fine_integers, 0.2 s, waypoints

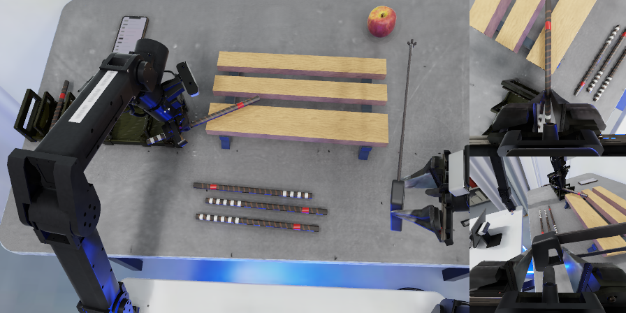R 220 -220 161, 8 83 -55, 95 -23 -20, 56. L 399 200 102, 10 -26 -96, -90 -44 2, 12. Camera -16 0 863, 41 10 -91, 5 -99 -9
21975,-21981,16121,-18534,-13071,-8052,5619,39867,20018,10245,25134,-15571,3305,1204

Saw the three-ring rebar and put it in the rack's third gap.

21223,-21636,16439,-18413,-12675,-7815,1553,39738,26687,11241,27134,-12403,4018,0
